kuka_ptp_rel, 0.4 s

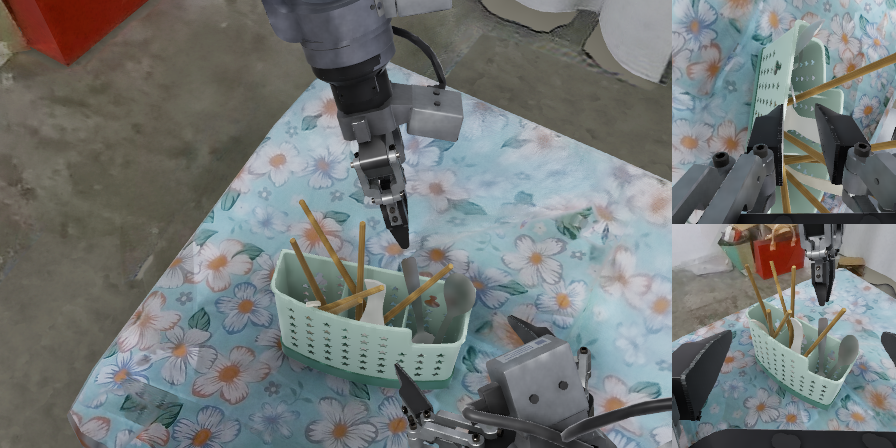R joints 18 5 -78 118 65 2 -18, 441 -142 296, 51 75 -42, 83 -55 1, 95. L joints -41 -84 109 -56 -103 39 47, 563 -35 206, -16 -42 -89, -81 -46 36, 23. Camera 159 -217 868, 47 30 -83, 54 -84 0

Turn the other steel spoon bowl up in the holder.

L: PTP_REL {A1 1.93, A2 -0.90, A3 0.06, A4 0.72, A5 -0.51, A6 -0.77, A7 -1.37}
L: GRIP(22.5)
